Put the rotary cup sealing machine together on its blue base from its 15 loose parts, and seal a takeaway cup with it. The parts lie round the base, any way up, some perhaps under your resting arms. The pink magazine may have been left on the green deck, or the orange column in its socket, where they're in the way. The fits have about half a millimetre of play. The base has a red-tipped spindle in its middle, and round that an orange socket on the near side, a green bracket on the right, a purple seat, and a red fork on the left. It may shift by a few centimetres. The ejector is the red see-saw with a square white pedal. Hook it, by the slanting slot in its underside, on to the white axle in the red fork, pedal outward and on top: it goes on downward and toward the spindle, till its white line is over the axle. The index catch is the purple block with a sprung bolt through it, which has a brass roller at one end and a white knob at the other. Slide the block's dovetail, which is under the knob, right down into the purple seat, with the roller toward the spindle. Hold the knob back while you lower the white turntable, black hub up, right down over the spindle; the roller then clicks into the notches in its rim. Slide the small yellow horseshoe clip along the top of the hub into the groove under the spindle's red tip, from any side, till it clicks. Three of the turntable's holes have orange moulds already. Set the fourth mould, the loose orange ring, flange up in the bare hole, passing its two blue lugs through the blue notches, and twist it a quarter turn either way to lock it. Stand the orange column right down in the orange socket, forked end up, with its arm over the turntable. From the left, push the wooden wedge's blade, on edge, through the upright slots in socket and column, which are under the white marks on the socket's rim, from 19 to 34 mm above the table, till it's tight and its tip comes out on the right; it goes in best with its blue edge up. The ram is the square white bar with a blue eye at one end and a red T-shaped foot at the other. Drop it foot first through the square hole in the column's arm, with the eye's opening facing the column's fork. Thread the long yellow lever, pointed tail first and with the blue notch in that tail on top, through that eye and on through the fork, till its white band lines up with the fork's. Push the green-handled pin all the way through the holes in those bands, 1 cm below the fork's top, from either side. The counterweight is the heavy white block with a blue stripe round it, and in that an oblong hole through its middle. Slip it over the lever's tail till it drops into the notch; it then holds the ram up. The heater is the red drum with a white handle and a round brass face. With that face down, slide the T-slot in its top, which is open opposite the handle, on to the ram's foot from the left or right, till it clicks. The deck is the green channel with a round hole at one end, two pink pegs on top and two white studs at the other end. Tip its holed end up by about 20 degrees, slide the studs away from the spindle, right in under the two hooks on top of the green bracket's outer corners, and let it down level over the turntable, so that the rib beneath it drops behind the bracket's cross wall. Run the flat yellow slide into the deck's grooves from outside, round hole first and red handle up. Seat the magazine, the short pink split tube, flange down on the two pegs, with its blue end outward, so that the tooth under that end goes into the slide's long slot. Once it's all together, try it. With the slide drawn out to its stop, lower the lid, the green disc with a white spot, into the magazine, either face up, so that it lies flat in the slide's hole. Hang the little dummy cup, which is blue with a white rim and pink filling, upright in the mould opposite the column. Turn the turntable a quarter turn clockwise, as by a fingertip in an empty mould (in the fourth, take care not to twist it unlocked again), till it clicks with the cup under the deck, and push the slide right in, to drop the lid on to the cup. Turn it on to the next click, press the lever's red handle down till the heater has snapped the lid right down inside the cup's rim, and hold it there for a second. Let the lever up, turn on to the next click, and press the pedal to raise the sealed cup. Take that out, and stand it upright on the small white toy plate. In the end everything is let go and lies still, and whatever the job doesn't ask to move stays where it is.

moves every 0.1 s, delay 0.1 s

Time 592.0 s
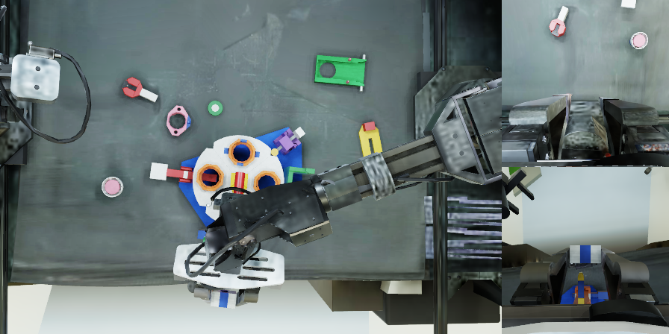C587 R499670203493581442401500512039 L428652280512599497502503600028

R502501496 L502507501501499504500
R503501495 L502507501501499503500
R502501495 L502507501500499503500
R502500496 L502507501500500504500
R502500496 L501507500500500504500
R502500495 L502507501501500504500
R502500495 L502507501501499504500
R502500495 L502507501501499504500
R502500495 L502507501500500503500
R502500495 L502507501500500503500
R502501495 L502507501500499504500
R502500495 L502507501501499504500
R502500496 L502507501501499504500
R502500496 L501507501501500504500
R501500497 L501507501500499504500
R501500497 L501507501500499504500
R501500497 L502507501501499504500
R501500497 L502507501501499504500
R501500497 L502507501500500504500
R501500497 L502507501500500503500
R501500497 L502507501501500503500
R501500497 L502507501501499504500
R501501497 L501507501501499504500
R501500498 L502507501500500504500
R501501498 L502507501500499504500
R501501498 L502507501501499504500
R501501498 L502507501501499504500
R501501498 L502507501500500503500
R501501498 L501507501500499503500
R501501498 L502507501501499504500
L501507501501499504500
L501507501500500504500
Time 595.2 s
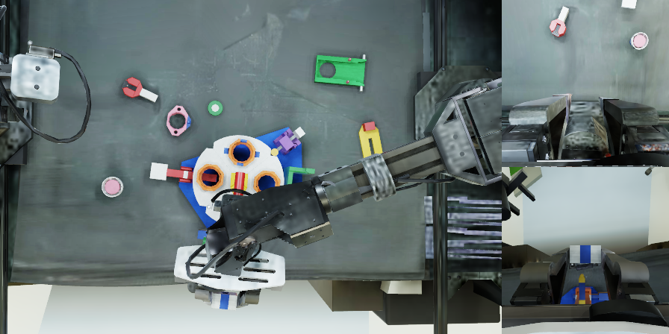C587 R499670202493581442401500512039 L428652280512599497502502600028

L502507501500500504500
L502507500500499504500
L502507501501499504500
L501507501501499504500
L501507501500499504500
L501507501500499504500
L502507501500500504500
L502507501501500504500
L502507501501499504500
L502507501500499503500
L502507501501500503500
L502507501501499504500
L502507501501499504500
L502507501500499504500
R501500501 L501507501500500504500
R501500504 L501507501500500504500
R503500505 L502507501501500504500
R503500505 L502507501501499504500
R502497506 L502507501501499504500
R501496508 L502507501500500503500
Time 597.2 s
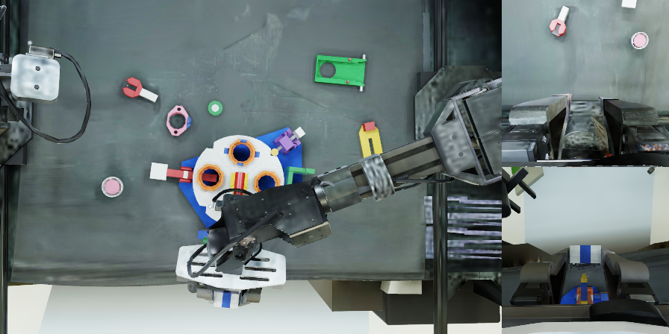C587 R500672202494581442401501511039 L428652280512599497502502600028

R500494509 L502507501500499503500
R500493509 L502507500500499504500
R501492509 L501507501501499504500
R501493510 L502507501501500504500
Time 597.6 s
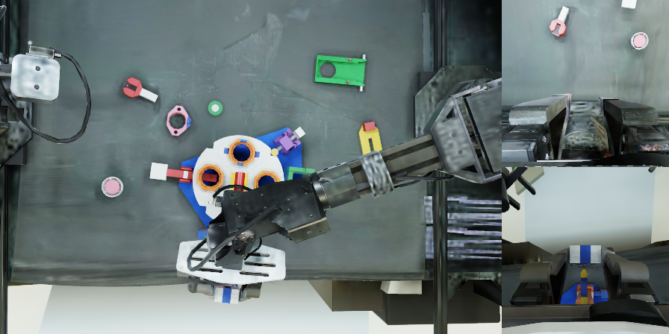C587 R500673204494582442401501511039 L428652280512599497502502600028

R501493511 L502507501500500504500
R501493511 L502507501500499504500
R501493512 L501507501501499504500
R500493511 L501507501501499504500
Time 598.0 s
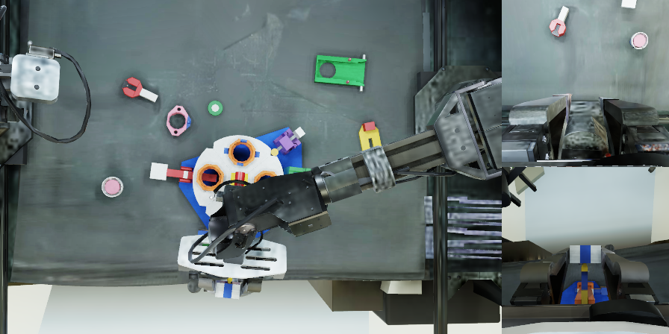C587 R501673206495581442401501511039 L428652280512599497502502600028

R498494511 L501507501501500504500
R498494511 L502507501500500504500
R498494511 L502507501500499504500
R497494511 L502507501500499504500
R497494511 L502507501501499503500
R497494511 L502507501501499503500
R497494511 L502507501501500504500
R497494511 L502507501500499504500
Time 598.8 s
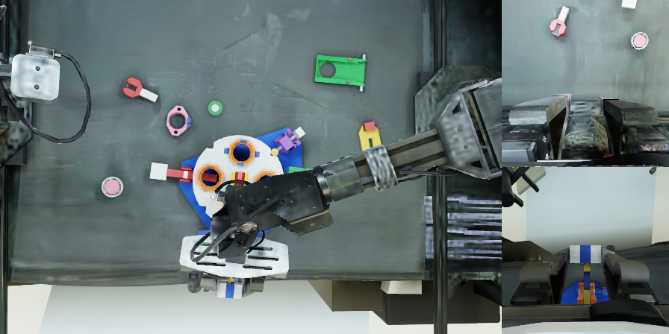C587 R502673206495581442401501510039 L428652280512599497502502600028

R497496510 L502507501500499504500
R496497510 L502507501501499503500
R496497510 L502507501501499504500
R496498510 L502507501500500504500
R496498510 L502507501500500504500
R496498510 L501507501501500504500
R496498510 L501507501501499504500
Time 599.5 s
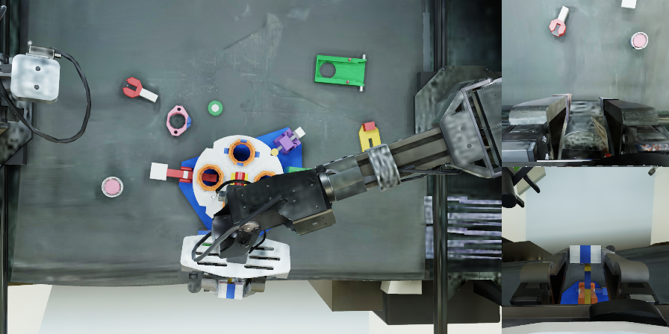C587 R502672206494581441401500510039 L428652280512599497502502600028

R496498509 L502507501501499504500
R496499507 L502507501500500504500
R502500496 L502507501500499504500
R502499492 L502507501500499503500
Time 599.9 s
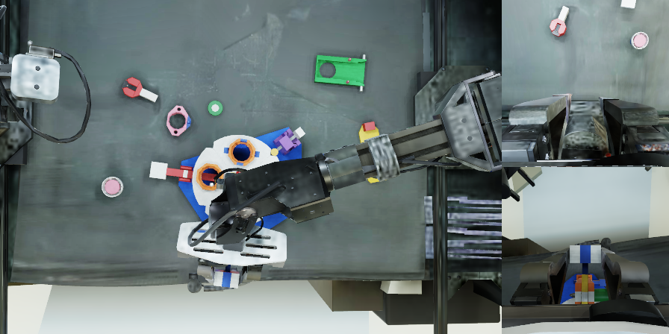C587 R500671210493581442401500513039 L428652280512599497502502600028

R502500492 L502507501501499503500
R502499492 L502507501501499504500
R502499492 L501507501501500504500
R502499492 L502507501500500504500
R502500492 L502507501500500504500
R503500492 L502507501500499504500
R502499492 L502507501501499504500
R502500493 L502507501501499503500
R502500494 L501507501501499504500
R502499494 L502507501501499504500
R502500494 L502507501500500504500
R503500494 L502507501500500504500
R503500494 L501507500500500504500
R502499494 L502507501501499503500
R502500494 L502507501501499503500
R502500494 L502507501501500504500
R502500494 L502507501500500504500
R502502498 L502507501500499504500
R502503501 L501507501501499504500
R502502501 L502507501501499504500
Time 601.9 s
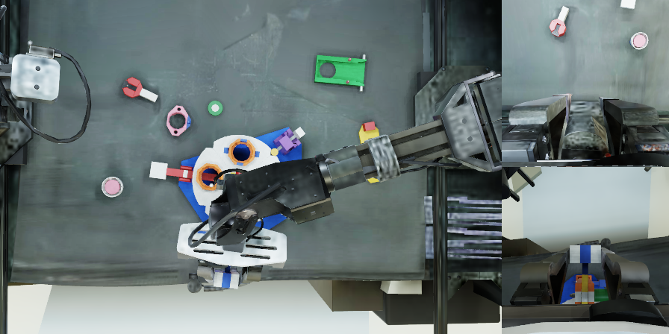C587 R500671210493581442401500512039 L428652280512599497502502600028

R502504504 L502507501501500504500
R502504506 L501507501500500504500
R501504507 L501507501500500504500
R501503508 L502507501500499503500
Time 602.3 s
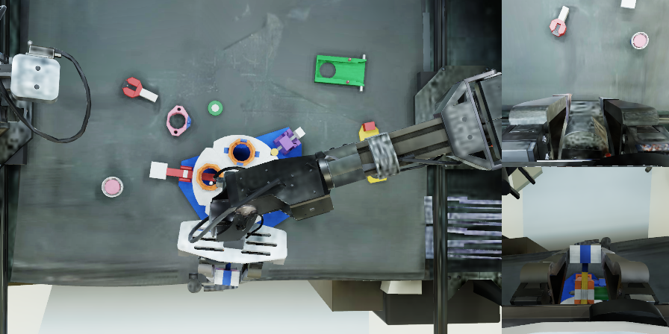C587 R500672211493581442401499512039 L428652280512599497502502600028

R502504509 L502507501501499504500
R501503510 L502507501501499504500
R501502508 L502507501501500504500
R501502505 L502507501501500503500
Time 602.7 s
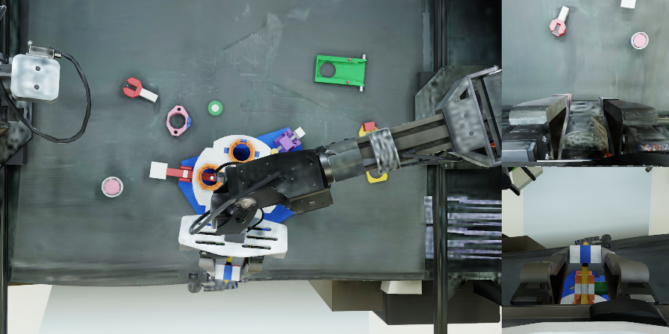C587 R501673213493581442401500511039 L428652280512599497502502600028

R500501504 L502507501500500503500
R500502503 L502507501500499504500
R501502503 L501507501501499504500
R500502503 L502507501501499504500
R501502503 L502507501500500504500
R500501503 L502507501500500504500
R501501502 L501507501501499504500
R501501502 L501507501501499504500
R501502502 L501507501501499504500
R501501502 L502507501500499504500
R501501502 L502507501500499504500
R500501502 L502507500500500504500
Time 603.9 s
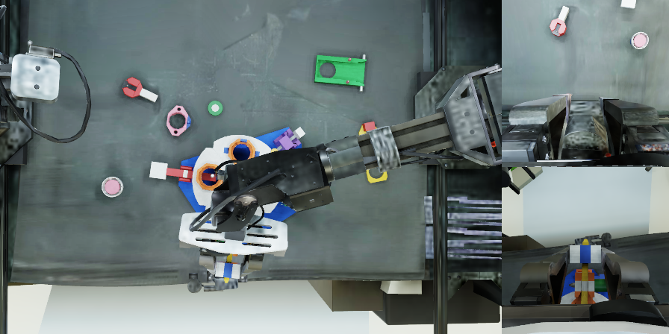C587 R501673214493581442401500512039 L428652280512599497502502600028

L502507501501500503500
L502507501501499503500
R501501501 L502507501501499504500
R501501502 L502507501500500504500
R500501502 L502507501500500504500
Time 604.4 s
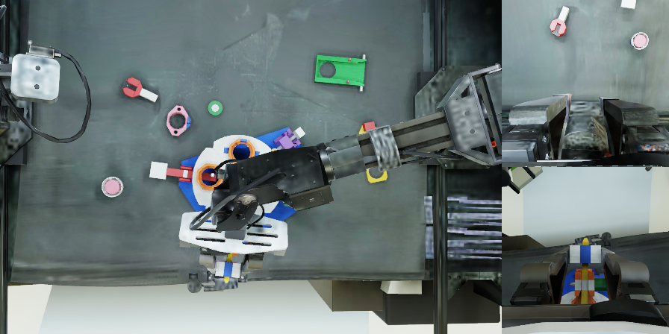C587 R501673214493581442401500512039 L428652280512599497502502600028

L501507500500500504500
L501507501501499504500
R500502502 L502507501501499504500
L502507501501500504500
R500501502 L502507501500500504500
R500501502 L502507501500499503500
R500501502 L502507501500499503500
R500501502 L502507501501499504500
R500501502 L502507501501499504500
L502507501501500504500
R500502501 L501507501500500504500
L501507501500500504500
R500501501501501500514 L502507501500499503500
R500502501501501500513 L502507501501499504500
R500501501501500500512 L502507501501499504500
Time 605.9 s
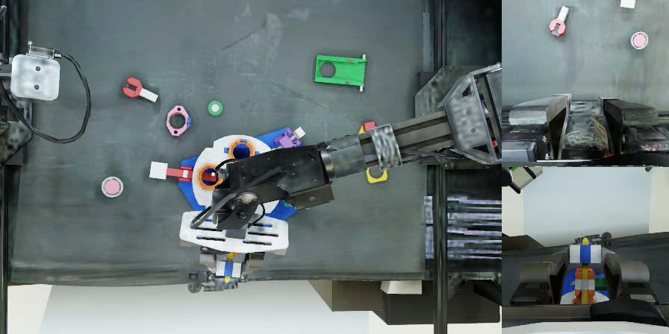C587 R501673215493581442401500512044 L428652280512599497502503600028

R501502497 L502507501501499504500
R503502494 L502507501501499503500
R503503493 L502507501500499503500
R503503493 L502507501500500504500
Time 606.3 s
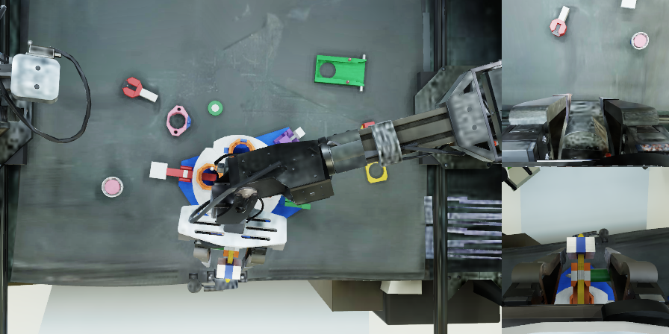C587 R500672216492581443401499513051 L428652280512599497502502600028

R503502493 L501507500500500504500
R503502493 L502507501501500504500
R502502493 L502507501501500504500
R502502493 L502507501500499504500
R503503493 L501507501501499504500
R503503493 L501507501501500504500
R503502493 L502507501500500504500
R503502493 L502507501500499504500
R502502493 L502507501501499504500
R503503493 L502507501501500503500
R502502493 L502507501500500503500
R502502493 L502507501500500504500
R502502493 L502507501501500504500
R503502493 L502507501501499504500
R504490501 L501507501500499504500
R505477511 L501507501500499504500
R503477510 L502507501501499504500
R504474514499499501500 L502507501501499504500
R506473515500497502500 L502507501501499504500
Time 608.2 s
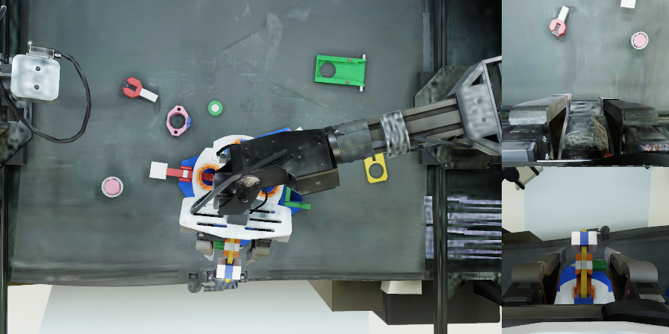C587 R502667220493582443401500512051 L428652280512599497502502600028

R510473517502494505500 L515512503502503507500
R513478516504491507500 L529517506504506511500
R513485512504491507500 L534517507505507512500
R517492512505490506500 L536519508505506512500
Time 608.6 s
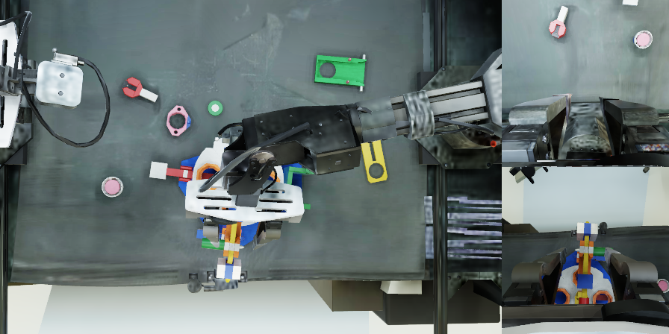C587 R505658228491583445400492504051 L434656281503600500508500600028

R520495513506488506500 L537521509505507512500
R519496512506489506500 L535521509504506511500
R519498513506488506500 L533524509503506511500
R519498513507488506500 L532528510504506511500
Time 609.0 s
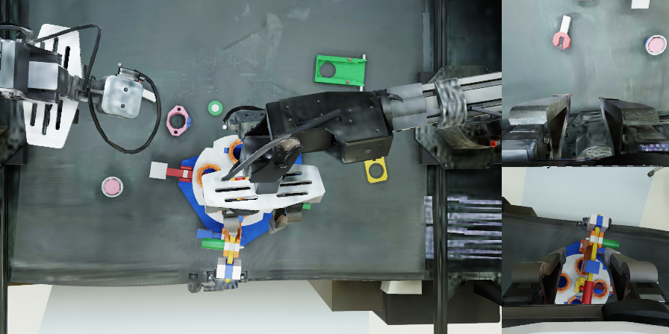C587 R510655233491585448402485492051 L444661282492600504516497599028

R520499513507488506500 L531529509503506511500
R521499513507488506500 L529532509503506511505
R521500513507488505500 L528535510503507512505
R520501514507488505500 L525534510503506511500
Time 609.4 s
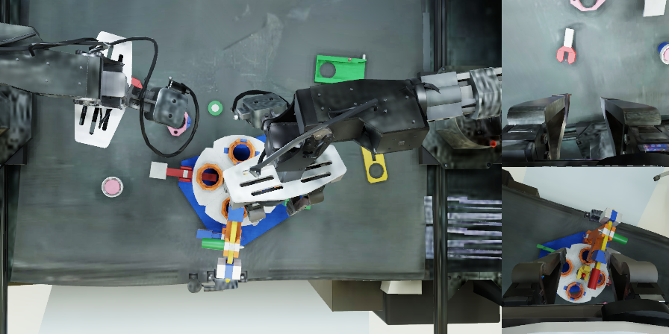C587 R517652239490589455406476474051 L455672285479597509526497596033

R521501514507487505500 L523536510502506511500
R521502514507487505500 L521538510502506511500
R520502513507488504500 L519538511502506511500
R522503515507487504500 L517539510501506510500
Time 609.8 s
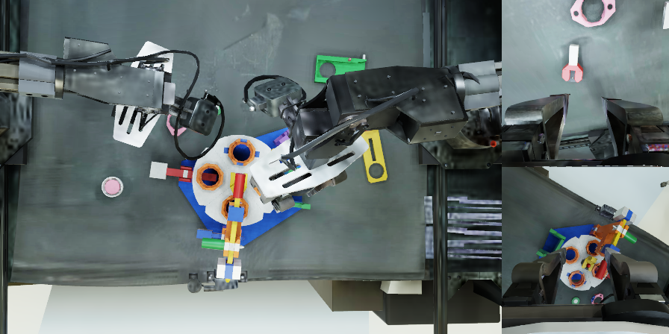C587 R524651244489591460413472460051 L462682286470594512534498594033

R524504517508486504500 L514540511501506510500
R520504514507488503500 L510535510501504508500
R522505516508486503500 L503532509501502506500
R526506518509483504500 L498531509501501504500
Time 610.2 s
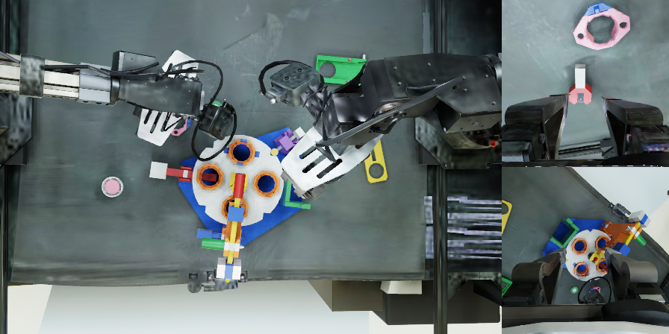C587 R531649250488593466422470445051 L466694288461591515540502592033

R531506522511482504500 L496523507500501503500
R532506523511482504500 L494514506
R532508523511481503500 L494508505500500503500
R532509523511481502500 L494506504501499503500
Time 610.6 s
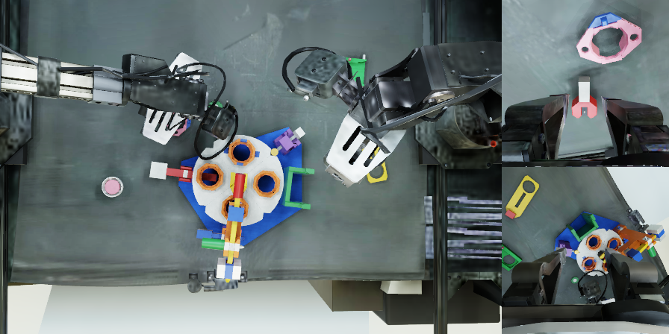C587 R542649258487596474439472426051 L467699290461591516542502591033

R533511522512481501500 L494506504501499503500
R533511523512481501500 L494506504501499503500
R532512523512480500500 L494506503
R532512523512480499500 L494505503
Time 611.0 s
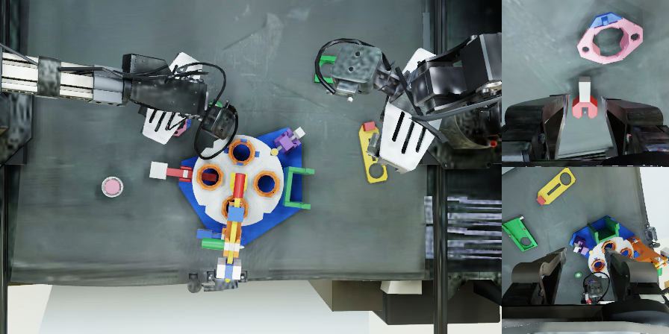C587 R554649267486598485460480410051 L467699290461591516542502591033

R530513521510482498500 L494506503
R526513518509485497500 L495506503
R520512515508488497500 L495506503
R511511508505492497500 L494505504
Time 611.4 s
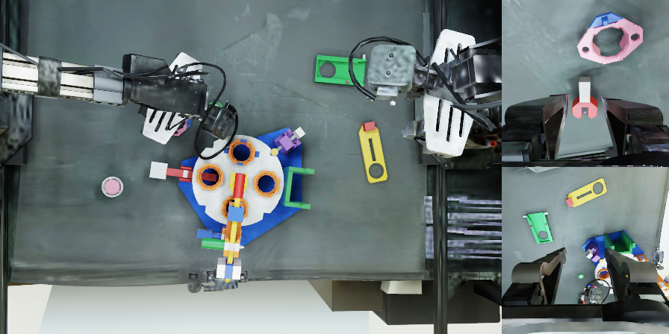C587 R565651275486599495482492402051 L467700290461591516542502591033

R508510506504494496500 L494505504
R508510506504494496500 L494505504
R508510506504494496500 L494506503
R507510505503494496500 L495505504
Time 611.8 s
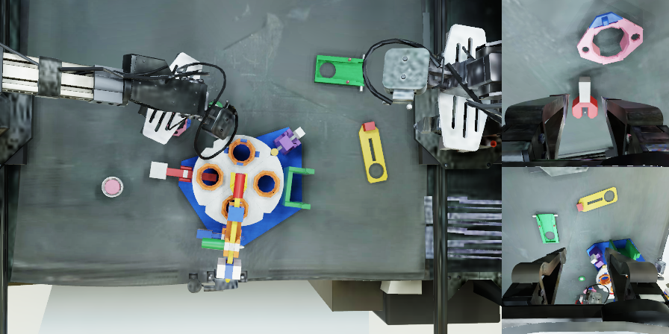C587 R569652277486599498489497401051 L467700290461591516542502591033

R505509505503495496500 L495505503
R504509504503495496500 L496503503
R505509504503496496500 L496504503
R505509504502495496500 L496504503
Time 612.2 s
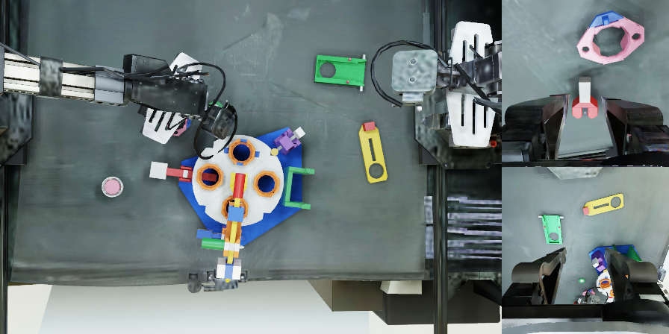C587 R571652279486599500494499400051 L467700290460590516542502591033

R502508502502496496500 L496504503
R499508501501498496500 L496503503
R498507499500499496500 L496503503
R498507498500499496500 L496503503
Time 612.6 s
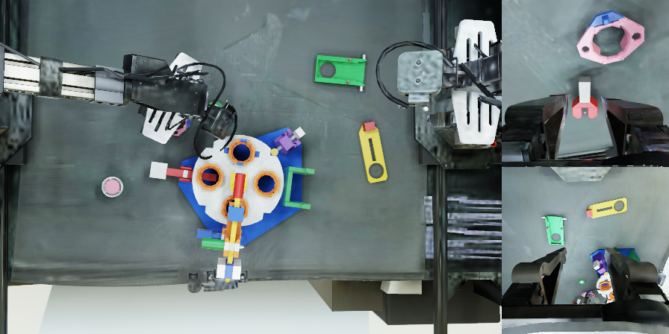C587 R573653280486599502497501400051 L467700290460590516542502591033

R497507499500499496500 L496503503
R497507499500499496500 L496504503
R497507499500499496500 L496503503
R497507499500499496500 L497502502
R497507499500499496500 L497502502
R497507499500499496500 L497502501
R497507498500499496500 L498502501
R497507498500499496500 L497502501
R497507498500499496500 L498502502
R497507498500499496500 L498502501
R497507498500499496500 L497502502
R497507498500499496500 L498502502
R498506499500500497500 L498502501
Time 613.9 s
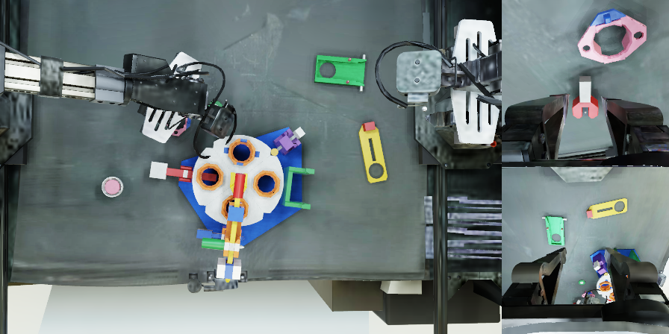C587 R572653280488599502497501400051 L466700290460590516541502591033

R498504499 L498502502
R499502499 L497502501
R499502499 L497502501
L497502501
L497502501
L494509503
L493515504
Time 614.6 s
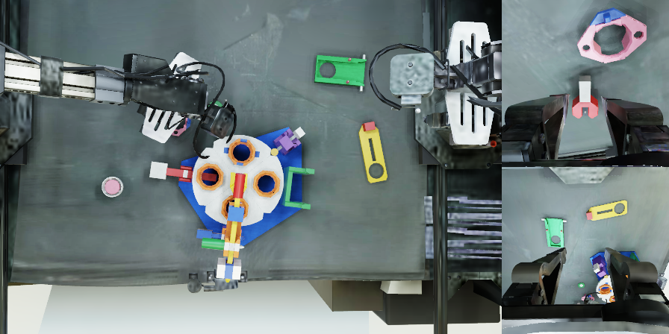C587 R572654280489599502497501400051 L466701290459590516541502591033

L492517504
L494515504
L495513503
L497508502
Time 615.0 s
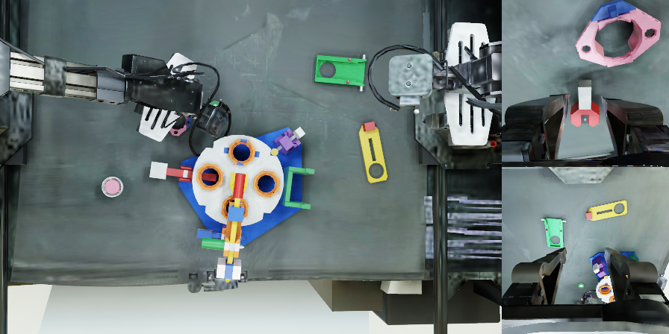C587 R572654279489599501497501400051 L464706291459590516541502591033

L497507502
L496508502
L496509502
L496509502
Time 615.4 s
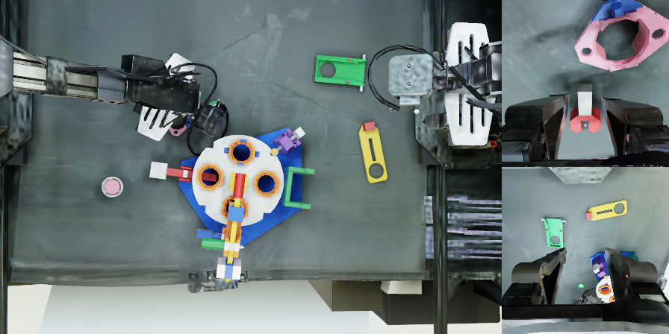C587 R572654279489599501497501400051 L463708292459590516541502591033

L496508502
L497505502
L498503501
L498502501
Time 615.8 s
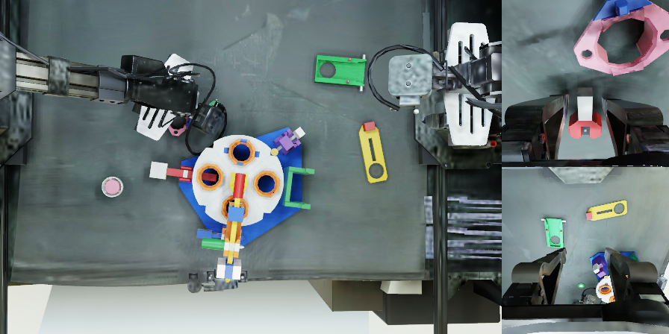C587 R572654279489599501497501400051 L462710292459590516541502591033

L499502501
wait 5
L499500500500500500466
L499500499500500500466
L500500499500500500480
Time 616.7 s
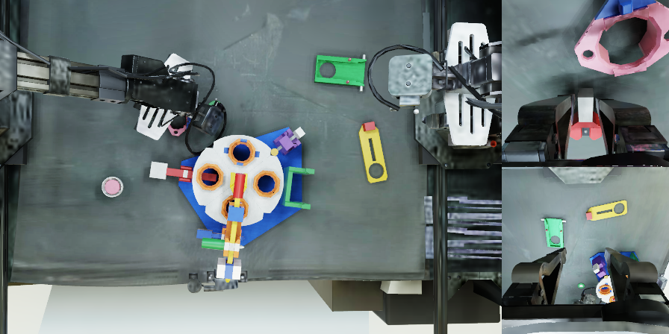C587 R572654279489599501497501400051 L462710293459590516541502591016

L499500500500500500487
L500500499500500500487
L499500500500500500487
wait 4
L500486499499501500490
L501471499499502499490
L506466496497507497490
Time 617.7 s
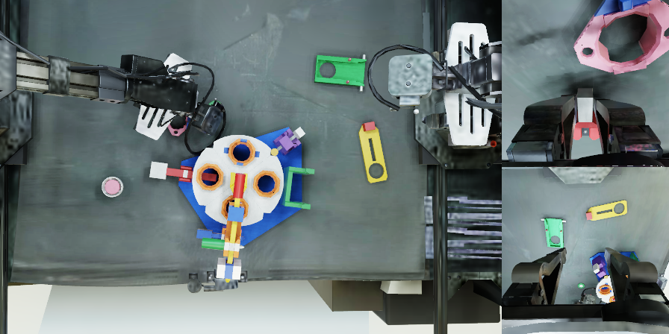C587 R572654279489599501497501400051 L461708293458589516541503591013

L512468494495513494490
L518475489494517492490
L521477486493520491490
L523478484493522491490
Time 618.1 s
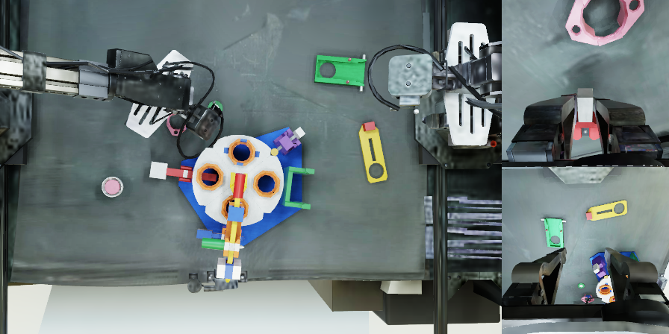C587 R572654279489599501497501400051 L463700291464592517556507582013

L523478483493522490490
L522478484494522490490
L522477483494522490490
L522476483495522490490
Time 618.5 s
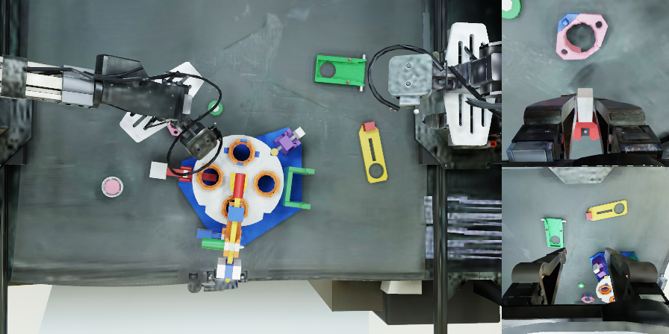C587 R572654279489599501497501400051 L469696287476595517576508565013

L522475482495522490490
L521475481495523490490
L520475482496523490490
L519473481496523490490
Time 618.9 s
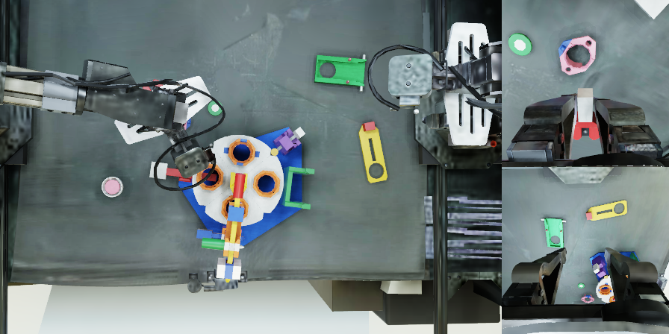C587 R572654279489599501497501400051 L473691283486598517589505545013

L519473480496522489490
L518472480497522490490
L517472480498523490490
L517471479498523489490
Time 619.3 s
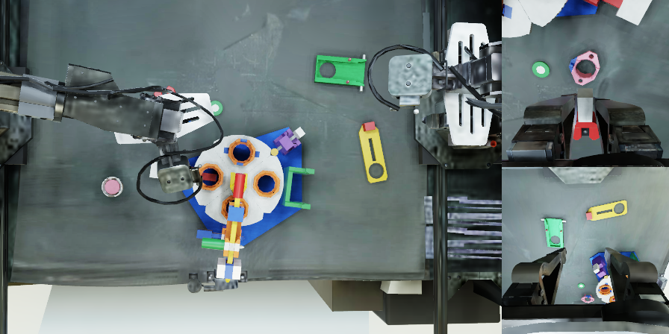C587 R572654279489599501497501400051 L477685278498599515598499520013

L517470479498523489490
L516470479499522489490
L515470478499522489490
L513473478499523490490
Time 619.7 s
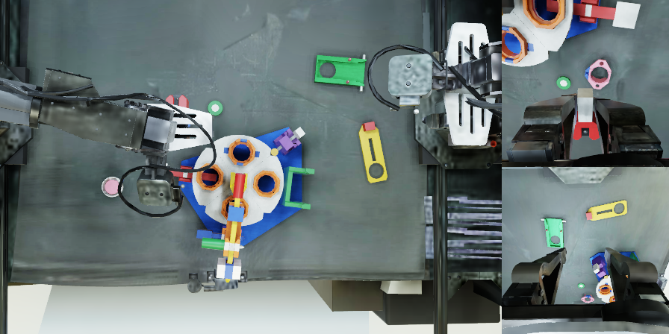C587 R572654279489599501497501400051 L481678272511599513599490494013

L512475478500523491490
L510483478501523494490
L509490477501523495490
L509496477502523497490
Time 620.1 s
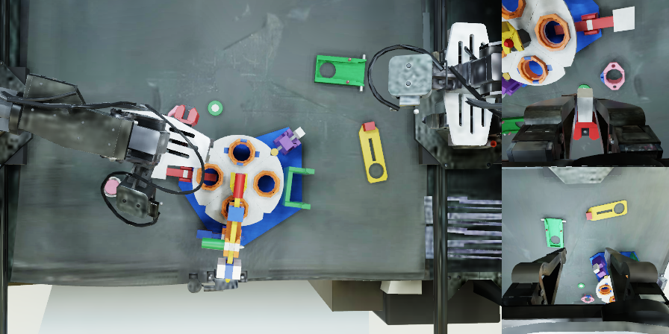C587 R572654279489599501497501400051 L483673267519598510593485467013

L507500477502523498490
L505504478503523499490
L504508477503523500490
L503510478504523500490
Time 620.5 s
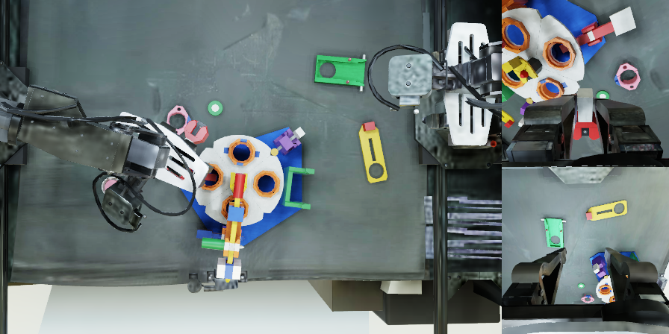C587 R572654279489599501497501400051 L485674261523597507580485442013

L501512478504524501490
L501512478504524501490
L500512478503523501490
L500512478503523500490
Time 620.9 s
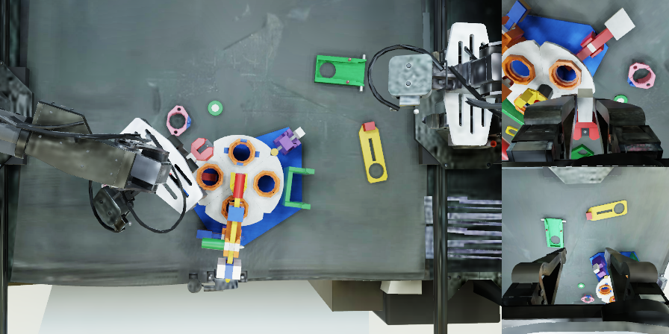C587 R572654279489599501497501400051 L485678255524597506561489422013

L499511478504523500490
L499512478504523500490
L498512478504523501490
L497512479504523501490
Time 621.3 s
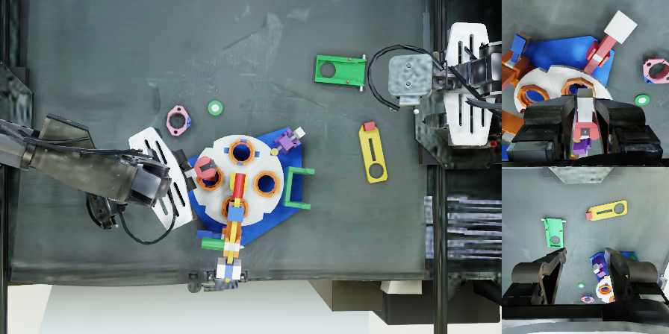C587 R572654279489599501497501400051 L484681249525597503538493408013

L497512479504523500490
L497511479504522500490
L497510481503519500490
L497509484502516500490
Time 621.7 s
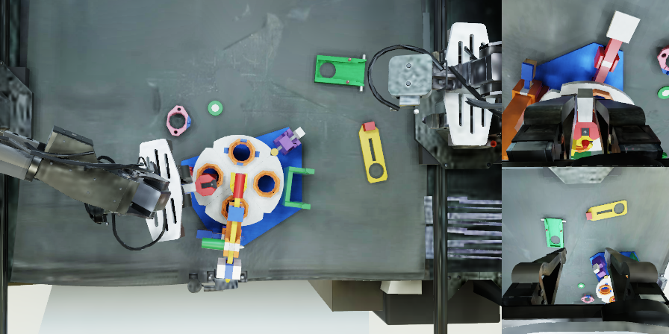C587 R572654279489599501497501400051 L483685244526597502512498401013

L497506489501510500490
L498505489501509500490
L498505488502510501490
L497506487502511501490
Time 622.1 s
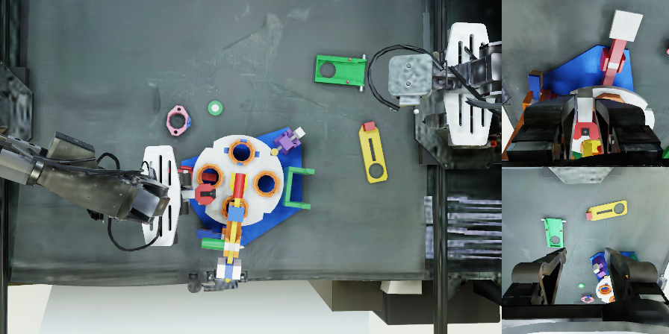C587 R572654279489599501497501400051 L482687241526596500500500400013

L497506487502511500490
L498504488501510500490
L498503491501506500490
L498502493500504501490
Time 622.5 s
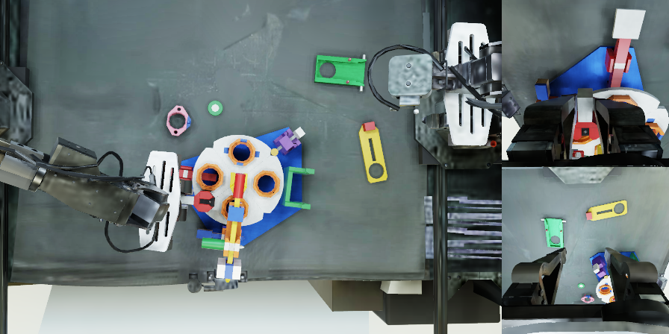C587 R572654279489599501497501400051 L482688239526597500490502401013

L499501494
L499501495
L499501495
L499501495
